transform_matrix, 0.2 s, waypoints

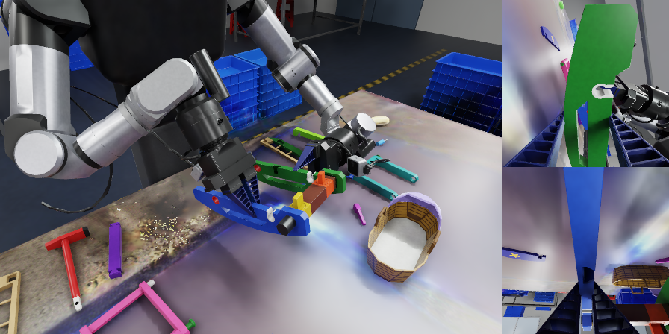R 398 -41 118, 56 9 -82, -21 98 -3, 14. L 375 111 104, 21 -98 4, -24 -1 97, 57. Camera 720 -321 550, -61 51 -60, 64 77 0
right matrix: -0.800 -0.205 0.565 0.398 -0.187 0.978 0.091 -0.041 -0.571 -0.033 -0.820 0.118; gripper: 0.014
left matrix: 0.948 -0.240 0.209 0.375 0.212 -0.014 -0.977 0.111 0.237 0.971 0.037 0.104; gripper: 0.057

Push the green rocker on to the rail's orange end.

right matrix: -0.799 -0.203 0.566 0.398 -0.186 0.979 0.088 -0.041 -0.571 -0.034 -0.820 0.118; gripper: 0.000
left matrix: 0.948 -0.239 0.209 0.377 0.211 -0.018 -0.977 0.106 0.238 0.971 0.034 0.105; gripper: 0.016
